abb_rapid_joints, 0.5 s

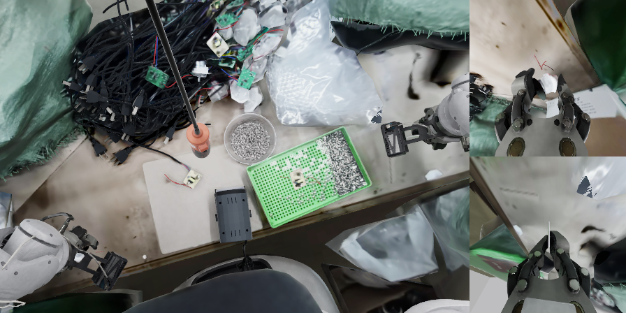R joints 33 -9 -60 -92 -61 -51 23, 307 -505 65, -1 -1 -100, 99 -11 -1, 2. L joints -30 -49 72 -117 73 -27 -14, 273 288 62, -1 0 -100, -71 71 0, 41. Camera 217 -43 1054, 16 -5 -99, -28 -96 0
T_ROB_R: MoveAbsJ [32.6,-9.3,-59.6,-92.1,-61.3,-50.7,23.1], vmax, fine, tool0;
T_ROB_R: g_MoveTo 2.3;
T_ROB_L: MoveAbsJ [-30.2,-49.1,72.0,-116.7,73.4,-26.9,-14.4], vmax, fine, tool0;
T_ROB_L: g_MoveTo 41.3;

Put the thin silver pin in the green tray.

T_ROB_R: MoveAbsJ [33.7,-8.5,-59.4,-92.5,-61.1,-51.3,23.6], vmax, fine, tool0;
T_ROB_R: g_MoveTo 0.0;
T_ROB_L: MoveAbsJ [-34.7,-46.5,72.2,-119.5,73.4,-29.9,-14.1], vmax, fine, tool0;
T_ROB_L: g_MoveTo 35.1;
